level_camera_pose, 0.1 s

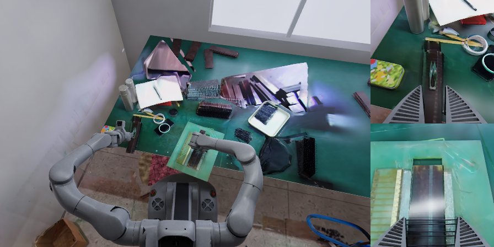R 102 1396 721, 13 94 32, 93 0 -38, 86. L -390 1283 774, 2 82 58, 100 0 -3, 40. Camera 1420, 0 83 56, 100 0 0
R525849430513594532593500462086 L403821443502582558600500497040

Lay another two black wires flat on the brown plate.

R525849430513594532593500462099 L403821443502582557600500497042
